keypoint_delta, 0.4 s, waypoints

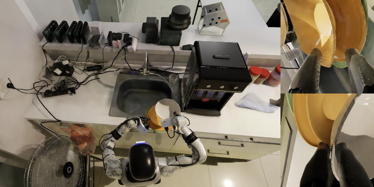R 183 964 443, -12 88 45, -19 -47 86, 5. L 29 1025 466, 66 66 36, -57 75 -33, 28. Camera 1133, -2 83 56, 100 2 0

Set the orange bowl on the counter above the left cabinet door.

R529475484502498503504503495 L522529512501496502496503499
